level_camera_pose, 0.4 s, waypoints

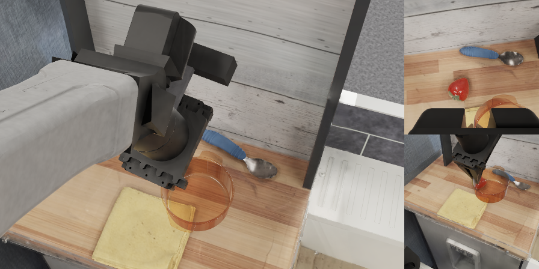R -42 520 335, 20 88 43, 89 2 -46, 3. Camera 595, 0 78 62, 100 0 0
R490630334520588543589502454003

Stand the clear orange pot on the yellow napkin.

R474632333520589542586504450000
